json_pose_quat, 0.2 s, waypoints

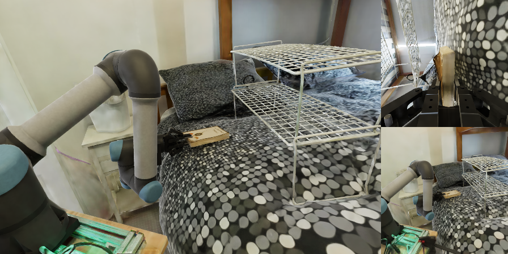R 509 -200 34, 67 -73 -13, -5 13 -99, 17. Camera -144 -516 424, 83 37 -42, 36 -93 -12
{"arm": {"position": [0.509, -0.200, 0.034], "rotation": [0.254, -0.254, 0.707, -0.609], "gripper": 0.017}}

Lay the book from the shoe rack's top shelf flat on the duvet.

{"arm": {"position": [0.515, -0.208, 0.034], "rotation": [0.206, -0.283, 0.794, -0.497], "gripper": 0.060}}
